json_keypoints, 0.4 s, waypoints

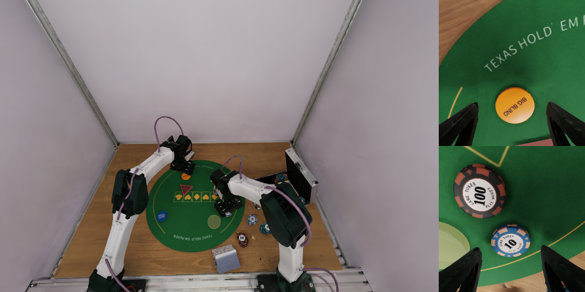R 274 -113 28, -4 -2 -100, 47 -88 0, 57. L 499 105 40, 23 -9 -97, -37 -93 0, 66. Camera -64 -50 817, 69 -3 -72, -3 -100 1
{"right": {"points": [278.7, -110.3, 148.3, 256.3, -79.1, 28.3, 292.6, -147.1, 28.6]}, "left": {"points": [471.8, 116.2, 156.8, 483.2, 65.1, 40.5, 515.3, 145.4, 40.5]}}

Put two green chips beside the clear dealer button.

{"right": {"points": [266.0, -135.5, 189.2, 245.6, -101.9, 69.4, 284.9, -169.1, 69.1]}, "left": {"points": [433.9, 156.1, 202.5, 447.6, 105.7, 85.9, 472.0, 190.0, 85.4]}}
